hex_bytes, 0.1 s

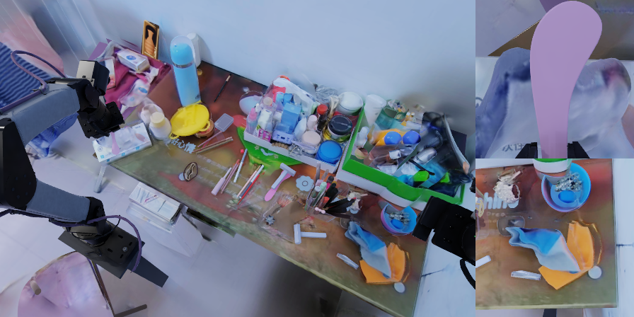R 357 487 140, 22 88 42, 87 2 -49, 90. L -368 692 495, -13 95 29, 88 -2 48, 14. Camera 800, 0 87 50, 100 0 0

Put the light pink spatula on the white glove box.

8008008008008008000007D177C89A84F7B27B1E8C
